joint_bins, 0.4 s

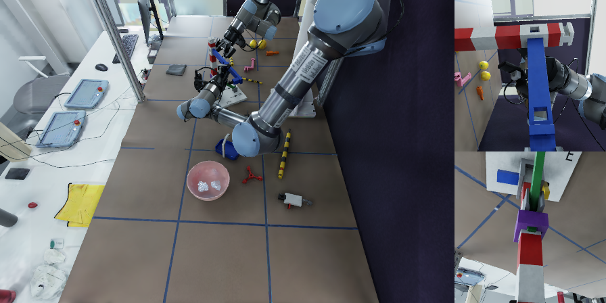R joints 26 -60 114 -61 81 212, 468 -18 296, 57 51 -64, -67 74 0, 59. L joints -49 -129 -66 -241 -137 -140, 401 151 351, -37 -93 -1, 0 -1 100, 26. Camera 360 1117 1016, 3 -58 -82, -100 -4 -2

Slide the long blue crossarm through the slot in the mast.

128 128 128 128 128 128 174 128 123 133 128 128 129 0
